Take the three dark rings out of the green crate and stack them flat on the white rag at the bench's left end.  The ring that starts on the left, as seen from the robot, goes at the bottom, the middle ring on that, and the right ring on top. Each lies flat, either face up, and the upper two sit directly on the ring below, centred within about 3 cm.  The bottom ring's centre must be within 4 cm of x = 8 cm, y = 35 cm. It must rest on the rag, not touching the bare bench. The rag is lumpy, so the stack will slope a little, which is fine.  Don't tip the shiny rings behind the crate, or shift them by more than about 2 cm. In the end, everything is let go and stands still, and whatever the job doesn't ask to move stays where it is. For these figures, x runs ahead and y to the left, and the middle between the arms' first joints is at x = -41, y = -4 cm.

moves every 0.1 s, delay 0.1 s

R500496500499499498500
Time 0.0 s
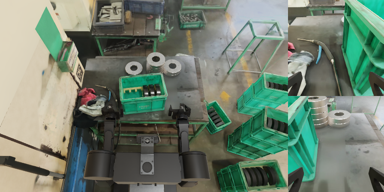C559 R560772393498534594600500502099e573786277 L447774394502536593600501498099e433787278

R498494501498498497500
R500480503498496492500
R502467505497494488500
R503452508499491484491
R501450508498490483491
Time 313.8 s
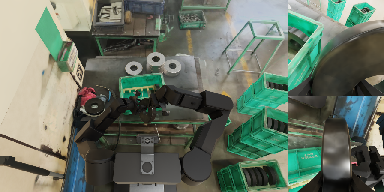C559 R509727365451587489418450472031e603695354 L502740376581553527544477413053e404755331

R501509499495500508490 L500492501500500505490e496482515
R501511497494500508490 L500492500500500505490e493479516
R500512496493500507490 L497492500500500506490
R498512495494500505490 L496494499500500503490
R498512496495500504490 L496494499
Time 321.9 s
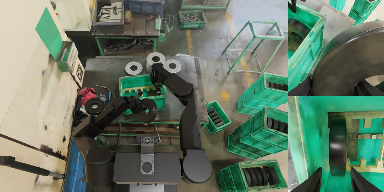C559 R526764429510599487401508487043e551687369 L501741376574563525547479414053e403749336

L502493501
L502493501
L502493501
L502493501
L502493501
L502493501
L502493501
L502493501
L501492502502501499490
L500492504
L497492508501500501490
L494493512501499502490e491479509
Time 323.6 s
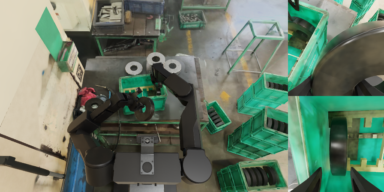C559 R526764429510599487401508487043e552687369 L496740379568570521542486410053e398739339

L473494528502502512490e482455509
L467493532503502514490
L466494535502501513490
L467495534501501514490e491458507
L466494533501501514490e492453508
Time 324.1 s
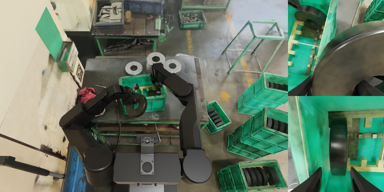C559 R526764429510599487401508487043e552687369 L485740387554583516532498405053e392723343

L464490534503501515490
L463490536502500514490
L463492535502500513490e498462505
L462492533502500514490e499458504
L460490529503501515490
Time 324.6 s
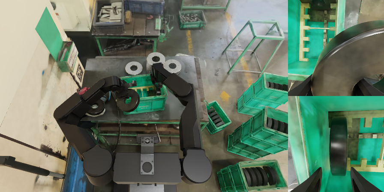C559 R526764429510599487401508487043e552687369 L473740396533593514517509402053e392706347

L457491529504500514490
L456494528504499515490e499468499
L455495527504499517490e500463499
L451492526505500518490
L451491527506499517490
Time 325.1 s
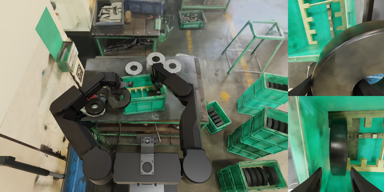C559 R526764429510599487401508487043e552687369 L459741402511598515498516401053e394693349

L449493527505498517490
L450494525505499517490e503470498
L450493524505500518490e504467498
L447489523506500521490
L446490525506499519490
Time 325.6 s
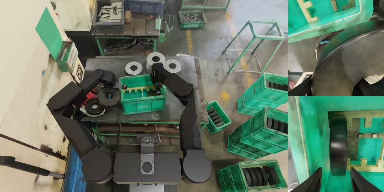C559 R526764429510599487401508487043e552687369 L444744407488597520480518404053e395685349

L448493522505499519490e504482499
L447494521506499520490e504480499
L446490521506501521490
L449491521505500519490
L451495520504499517490
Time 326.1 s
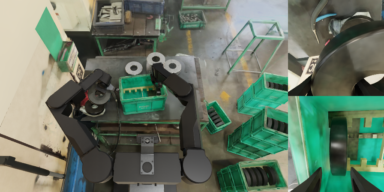C559 R526764429510599487401508487043e552687369 L427747412466590526464513408053e396682350

L455507514501498511490e501500501
L458520507497496506490e500504501
L462515503496495507490
L458514506497493506490
L457518506495493503490
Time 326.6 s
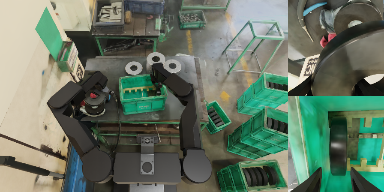C559 R526764429510599487401508487043e551687369 L418756413463590522458505409053e397685350

L460518505496492503490e503505503
L463522502494492503490e508501507
L462520503492495504490
L461516508493493504490
L462518506492492504490
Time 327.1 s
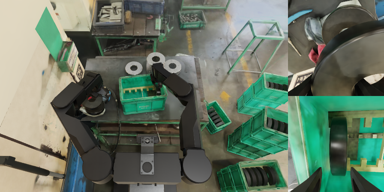C559 R526764429510599487401508487043e551687369 L411769412471595508460496409053e399689353

L464522502490493504490e532496520
L463523503491494506490e536499522
L460510506494494509490
L456499514500493510490
L456498512501493510490
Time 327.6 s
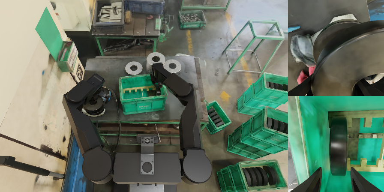C559 R526764429510599487401508487043e551687369 L411783412482598490460483410053e412692361

L458502506500494511490
L461505504500494510490e505516503
L463505505500494510490e505517503
L465504506502493509490
L466502506502494510490
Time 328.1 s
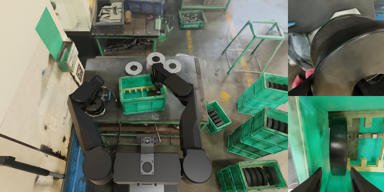C559 R526764429510599487401508487043e551687369 L408789412483598486461480410053e416697363

L467501505502496511490
L466500503502496511490
L464501500501496511490
L464501499501495511490
L464501500501495511490e497510498
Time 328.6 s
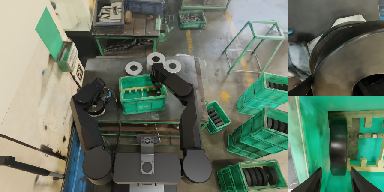C559 R526764429510599487401508487043e551687369 L409795412484598485460480411053e417701364

L465501500501495510490e497511498
L466503498501495509490
L467505497500496509490
L468508495499496509490
L467510494499496509490
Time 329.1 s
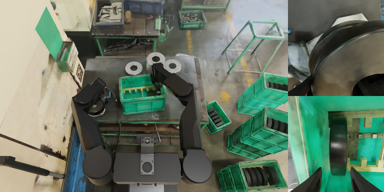C559 R526764429510599487401508487043e551687369 L409795412483597485461479410053e417703363

L467512493499497510490
L467511492499497510490
L468510492499497510490
L468510492499497509490
L469510492499497509490
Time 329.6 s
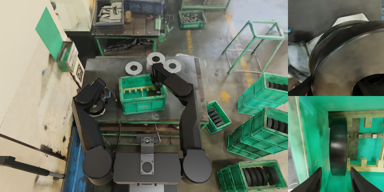C559 R526764429510599487401508487043e551687369 L409795412483597485461479410053e418703364

L469510492499497509490
L472509493499497507490
L474508493499497506490
L474508493499498507490
L474508493499498507490
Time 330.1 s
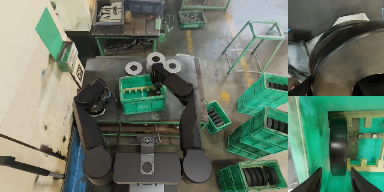C559 R526764429510599487401508487043e551687369 L409796412482597484462479410053e419704364

L474508493499498506490
L474508493499498506490
L474508493499498507490
L474508493500498507490
L475508493500498507490
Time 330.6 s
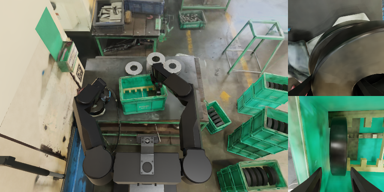C559 R526764429510599487401508487043e551687369 L409796412482597484462478410053e419704364

L475508493499498506490
L475508493499498506490
L500500500500500500490
hold
L497500500
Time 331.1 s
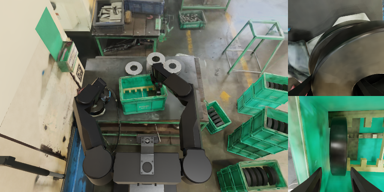C559 R526764429510599487401508487043e551687369 L409796412482597484463478410053e419704364

L495500499
R500502499500500498500 L495500500500500502524
R500505499 L494500500500500502524
R499509498500499497500 L494501499500500502522
R501513498500500496500 L495506495499500502506
R502513498500500496500 L498507493
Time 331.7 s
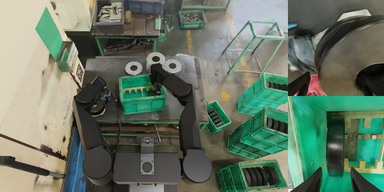C559 R525766429511599487401510486043e550688369 L408793414481597487462480409075e419702364

R503513499500500497500 L500502494
R504512500 L502493497
R504512500 L504484499
R504512499 L507471500500500499505
R503512499e503511501 L508463499500500500505
